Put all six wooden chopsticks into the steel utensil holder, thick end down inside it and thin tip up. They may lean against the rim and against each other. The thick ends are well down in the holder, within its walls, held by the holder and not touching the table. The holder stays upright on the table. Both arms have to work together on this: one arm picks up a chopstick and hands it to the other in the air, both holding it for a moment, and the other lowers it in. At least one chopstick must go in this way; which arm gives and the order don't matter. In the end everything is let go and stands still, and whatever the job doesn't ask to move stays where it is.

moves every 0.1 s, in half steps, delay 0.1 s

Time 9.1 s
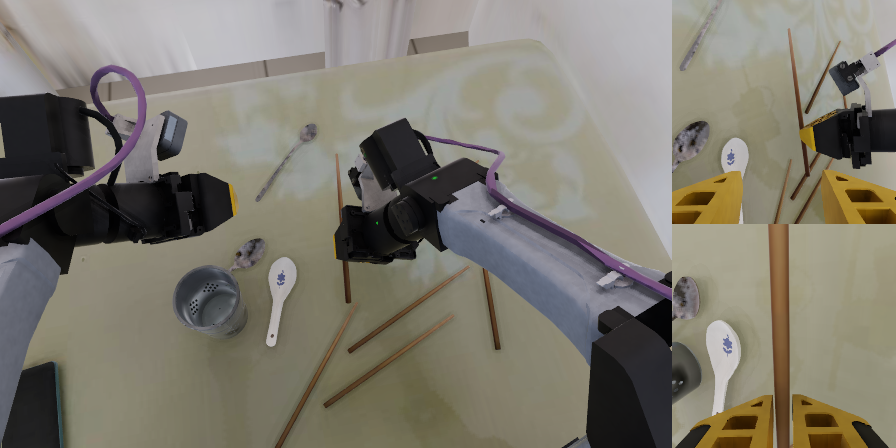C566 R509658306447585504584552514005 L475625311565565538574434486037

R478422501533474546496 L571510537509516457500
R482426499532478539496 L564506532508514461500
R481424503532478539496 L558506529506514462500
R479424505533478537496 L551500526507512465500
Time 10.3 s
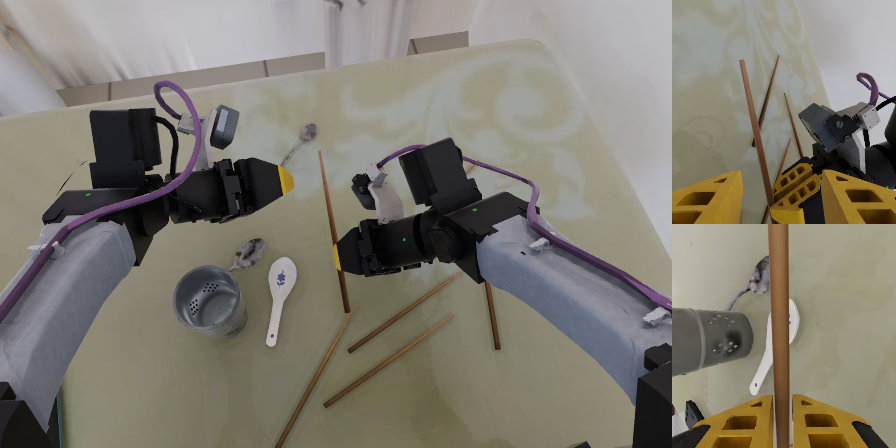C566 R507653302425566503564571530005 L488631320584542534551417476037

R491440505525488520496 L526502502500510484500
R493442507524490518496 L520498499500510486500
R495444509524492516496 L517496497500508488500
R495446509522492514496 L515496494500508490500
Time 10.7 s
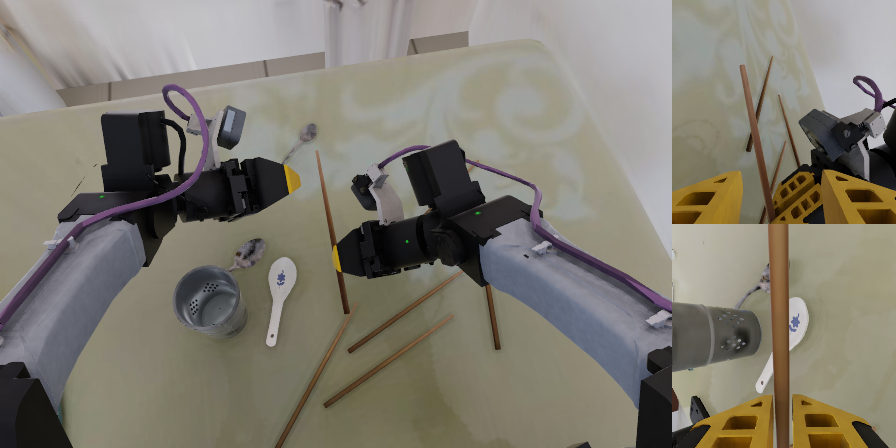C566 R506652302423564503561572532005 L490632321586539533548416475037

R495448509522494514496 L515496494499508492500
R495448507522494514496 L513498492499508492500
R497452508521494511496 L511500494499506494500
R497468506513496508496 L507500495
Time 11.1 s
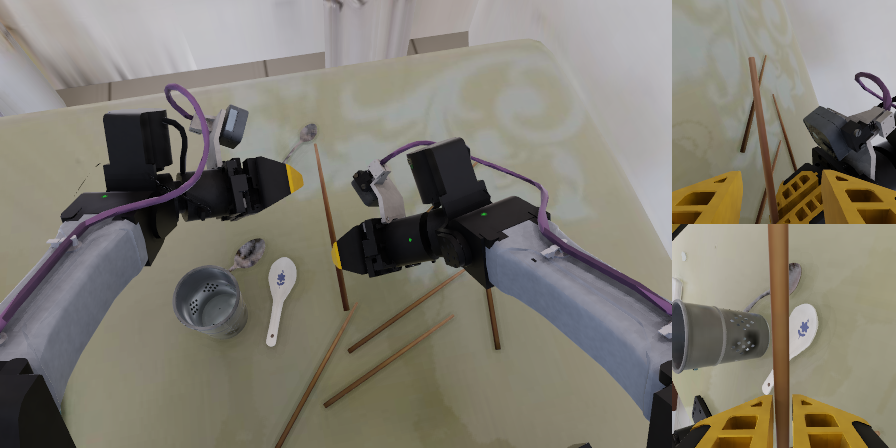C566 R506646302420559506556572540005 L491632321588536531544414474037

R497488504506498503496 L505500497
hold
hold
hold
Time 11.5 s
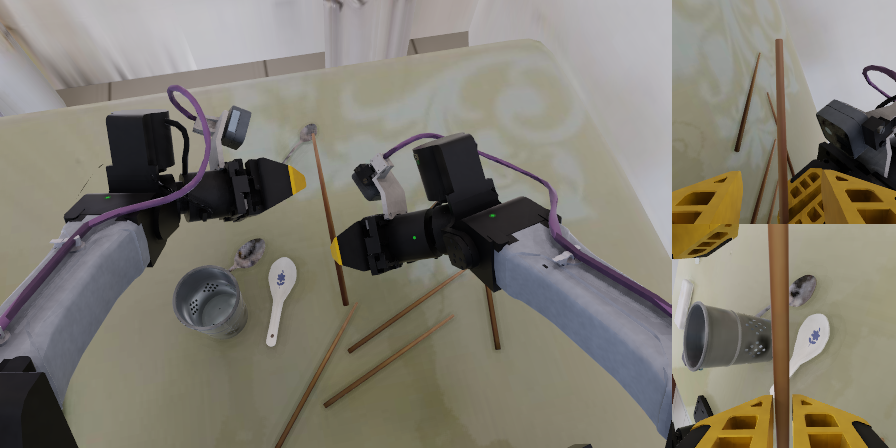C566 R506645303419558506555572541005 L492631320589535530543414474037

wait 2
L516508504
L527514508
L535516511
L522512514
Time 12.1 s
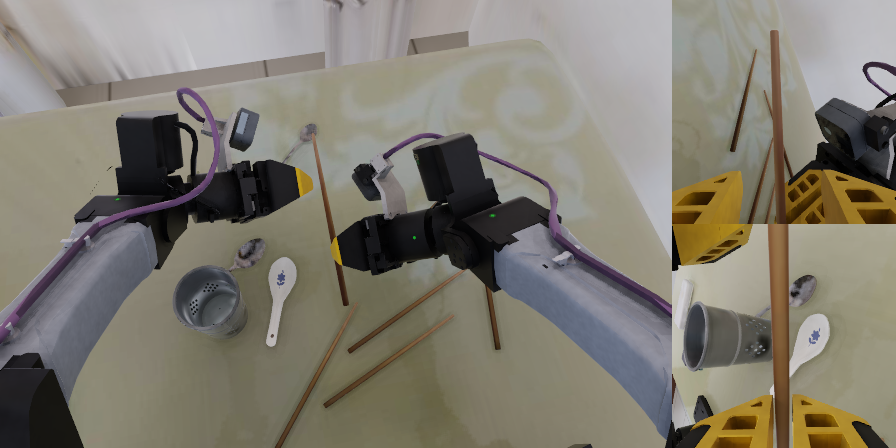C566 R506645303419558506555572541005 L496633320590534528541413474037

L513508518502494502500
L509506520502492502500
L509510520501492504500
L511512518501492504500
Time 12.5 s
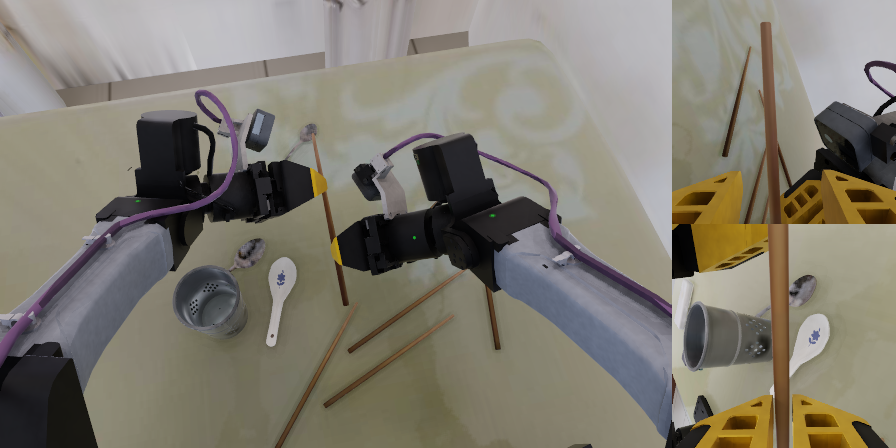C566 R506645303419558506555572541005 L499634320590533527540412474037

L509510518501492504500
L509510518501492504500
L507510517503492505500
L503508517503492505500
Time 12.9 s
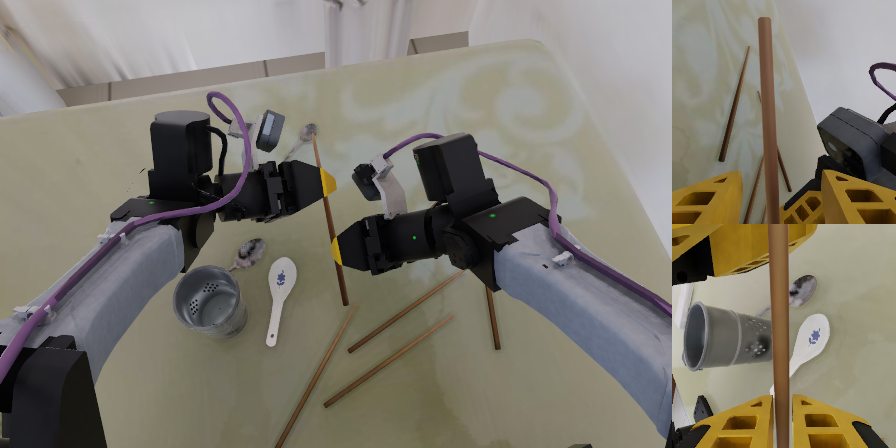C566 R506645303419558506555572541005 L502635321590533527540412474037

L498506516503492505500
L494504515503492505500
L494504513503494505500
L494504511501494506464
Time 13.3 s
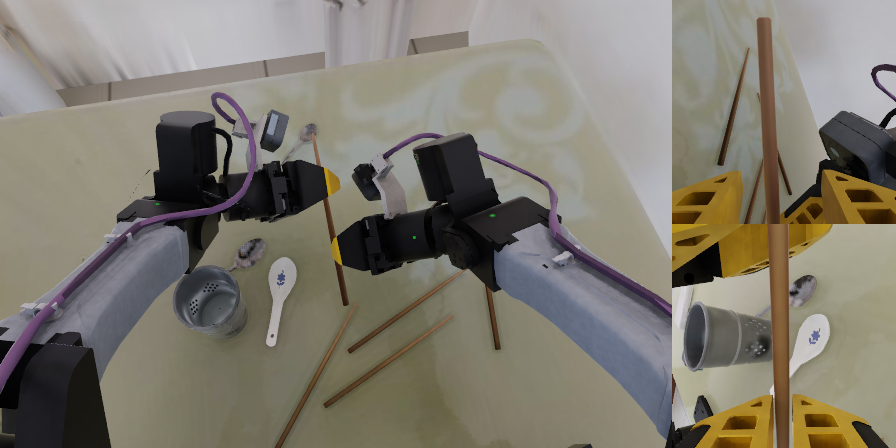C566 R506645303419558506555572541005 L503635322590533528540412474037

L494506511501494506464
L494504511501494504486
R502504500 L497500508
R502504500 L497500506
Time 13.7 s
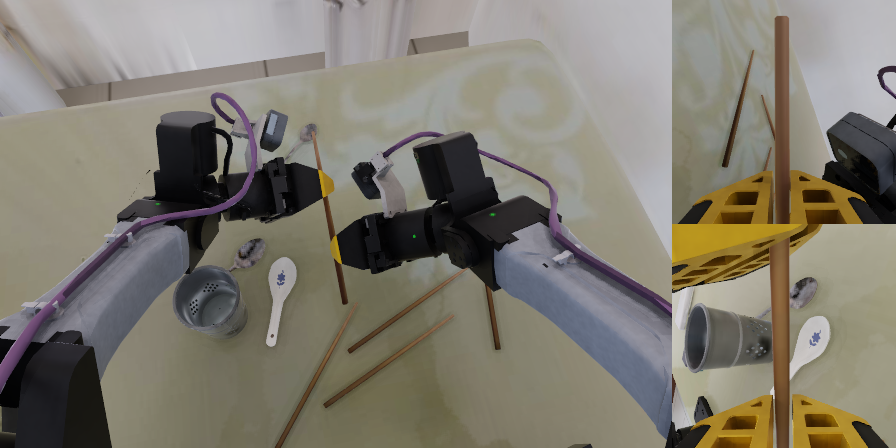C566 R505645303419558507555572541005 L502636322589534529542413475004

R502504498 L497498506
R500504498 L497498506
R500504498 L497498506
R502504498 L497498504
R502504498 L497498504
L497498504
R500504498 L497496504
R500504498 L500496502
L500496502
L498496502
hold
L500496502
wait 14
R501502496498500500527
R501502496498500500527
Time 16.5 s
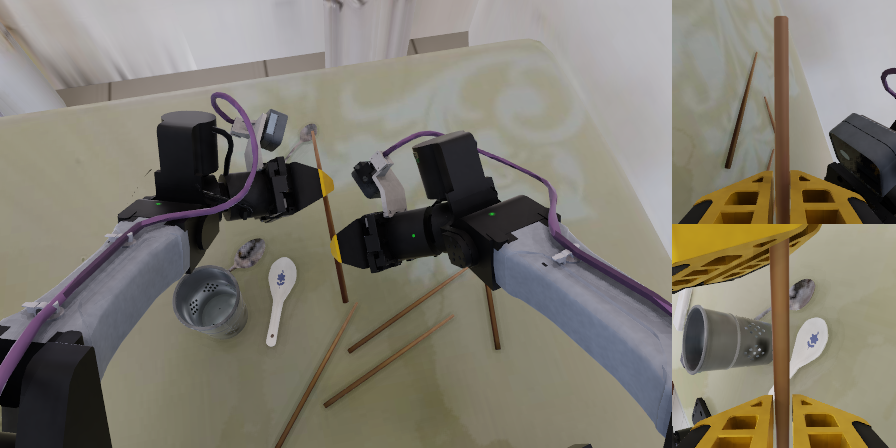C566 R506645303419558507556572542011 L502636323589535530543413475004

R501502496498500500520
R500500498 L501502494
L501504492
L501502492
R520486499 L491506491500502500497
R539474498498502500500 L479510489502500502497
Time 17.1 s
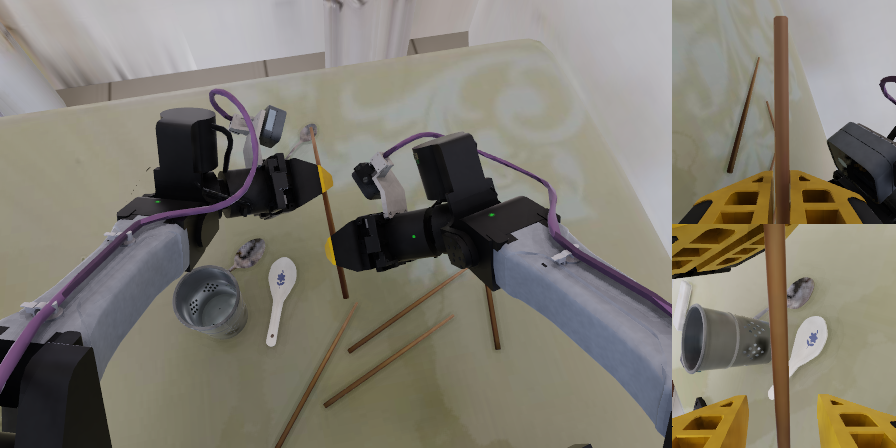C566 R507646303420560507557572539031 L502636324588535532544414475004

R555470496497510495500 L466504483505496507497
R559460495497514493500 L455500477508492513497
R548464491496520487500 L451484464511486520497
R544478491493526483500 L450468458514482524497
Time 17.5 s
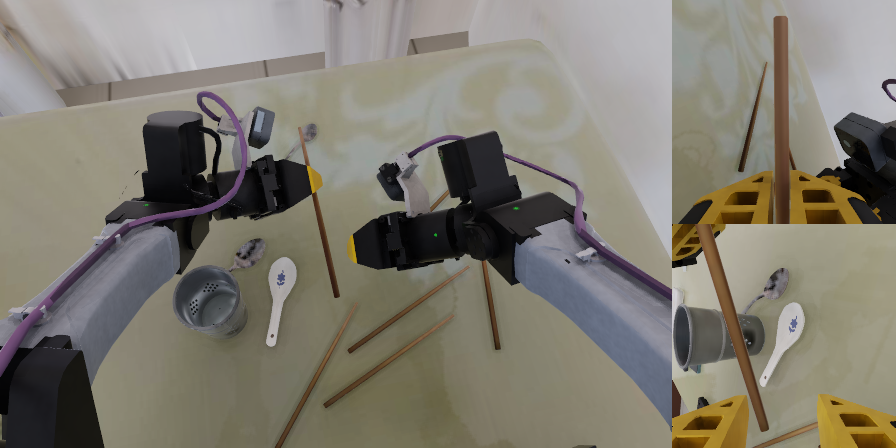C566 R515645302423563509562572530031 L497635323585537537548416473004

R542496492487534478500 L450460456516478529497
R544510493482540475500 L448464456516476531497
R546518493478544472500 L444472455511474532497
R546520493478546472500 L440478454509472534497
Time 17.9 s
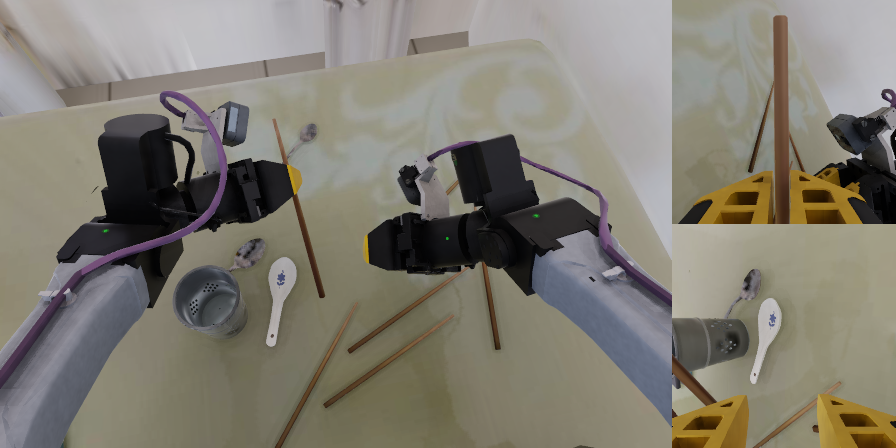C566 R520647301432572514573567512031 L491623318576540551560427467004

R548522493478548472500 L436478454509470534497
R548524491480548471500 L435480451509470536497
R546524491480546471500 L433480451507470535497
R546524491480546471500 L432482453507470535497
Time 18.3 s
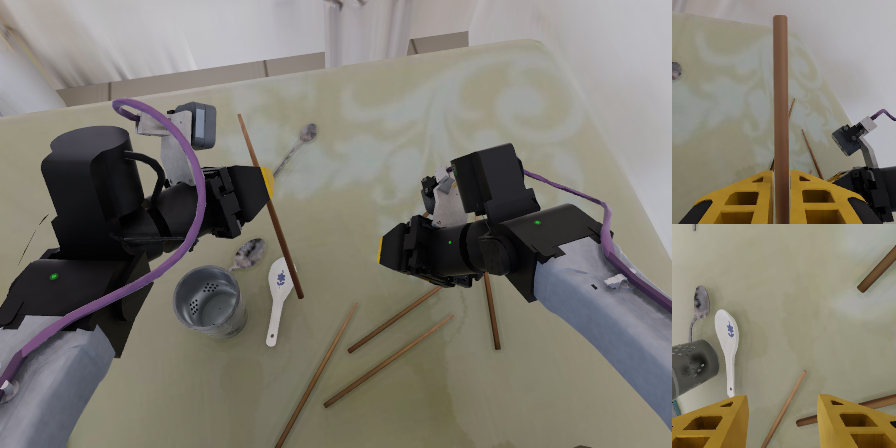C566 R526652300446583518582556487031 L483613313563543565574440469004

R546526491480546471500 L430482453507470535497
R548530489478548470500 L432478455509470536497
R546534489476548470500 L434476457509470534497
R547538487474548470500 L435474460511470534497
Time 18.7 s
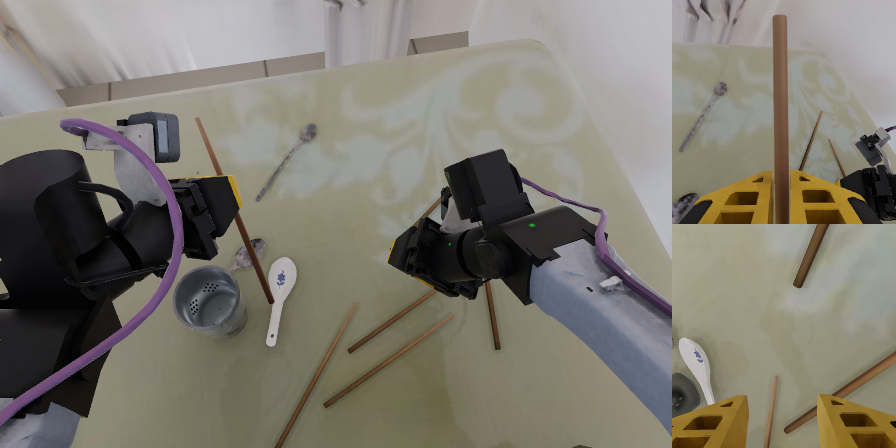C566 R531655299460590519582544464031 L475606307547545576585453475004

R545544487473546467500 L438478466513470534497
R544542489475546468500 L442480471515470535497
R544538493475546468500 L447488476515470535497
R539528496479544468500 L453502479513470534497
